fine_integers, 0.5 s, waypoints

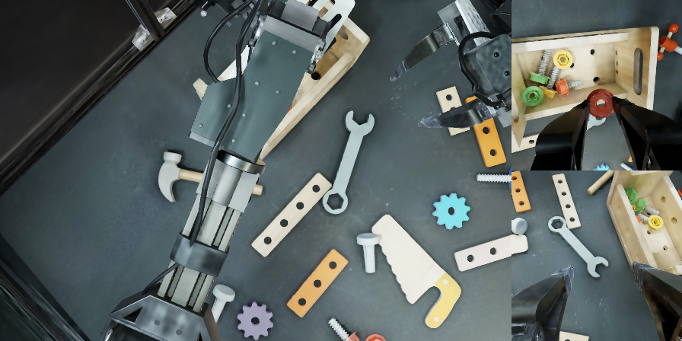R 95 -162 149, 24 72 -66, 97 -22 11, 59. L 237 -92 162, 14 -25 -96, 0 -97 25, 23. Camera 143 62 763, 4 -3 -100, -70 -72 0
9535,-16245,14916,-19293,-16213,-9775,5900,23675,-9183,16217,28824,316,2028,2279

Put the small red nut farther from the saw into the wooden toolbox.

9539,-16231,14917,-19284,-16213,-9784,5900,25436,-12167,9602,28136,634,1305,0
